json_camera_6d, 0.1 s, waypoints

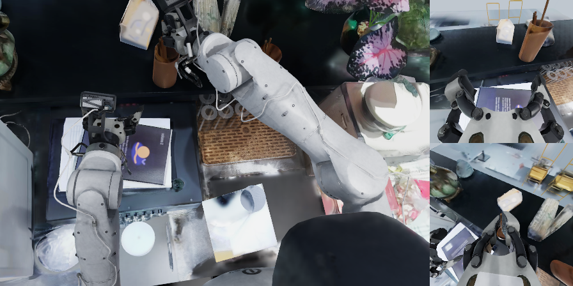R -118 -281 788, -65 -53 54, 75 -55 37, 3. L -251 -100 832, -2 -80 60, 98 9 15, 120. Camera 1072, 20 -35 -92
{"right": {"position": [-0.118, -0.281, 0.788], "rotation": [-0.103, -0.646, -0.756, 0.750, -0.550, 0.367], "gripper": 0.003}, "left": {"position": [-0.251, -0.100, 0.832], "rotation": [0.175, -0.592, -0.787, 0.984, 0.086, 0.155], "gripper": 0.120}}

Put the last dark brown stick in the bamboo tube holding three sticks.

{"right": {"position": [-0.125, -0.256, 0.838], "rotation": [-0.112, -0.648, -0.754, 0.749, -0.554, 0.364], "gripper": 0.000}, "left": {"position": [-0.251, -0.100, 0.832], "rotation": [0.175, -0.592, -0.787, 0.984, 0.086, 0.155], "gripper": 0.120}}
